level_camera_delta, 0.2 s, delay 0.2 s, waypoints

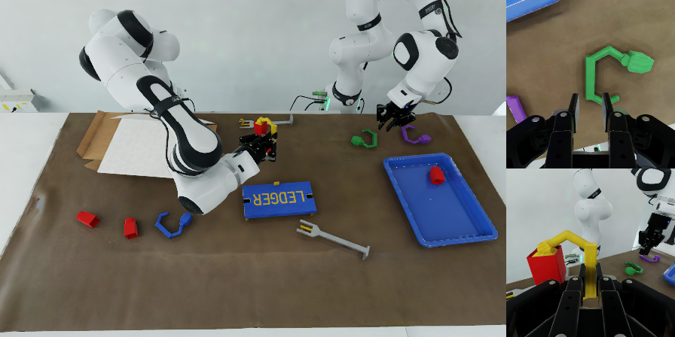R 73 681 605, 61 12 78, 79 -12 -60, 14. L 497 790 754, -9 99 8, -97 -11 22, 27. Camera 876, 2 82 58, 100 -2 0

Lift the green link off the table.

R502502499500501500486 L500500500500500500501
